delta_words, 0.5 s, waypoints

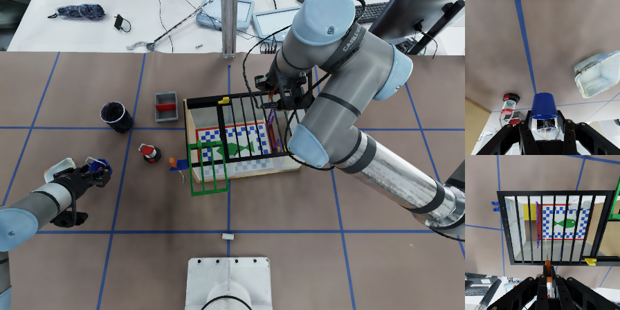R 123 513 392, -4 95 30, -99 0 -13, 12. L -429 682 210, 2 75 66, -100 -5 8, 59. Camera 796, 1 94 35, 100 -1 0

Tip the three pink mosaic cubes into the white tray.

R right 0 close 12 L left 92 up 13 away 8 tipnear 12 cw 38 tipleft 2 close 41
